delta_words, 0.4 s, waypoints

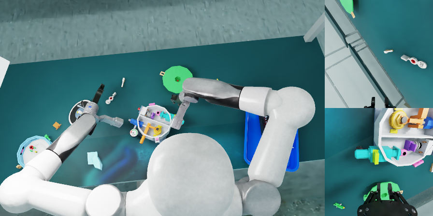R 57 1100 451, -21 96 19, -92 -26 29, 18. L -320 1098 530, 9 44 89, -55 77 -33, 23. Camera 1260, -1 93 36, 100 1 0

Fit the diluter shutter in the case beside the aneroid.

R right 0 tipaway 0 open 1 L right 8 down 7 away 2 tipnear 6 ccw 18 tipright 17 close 1
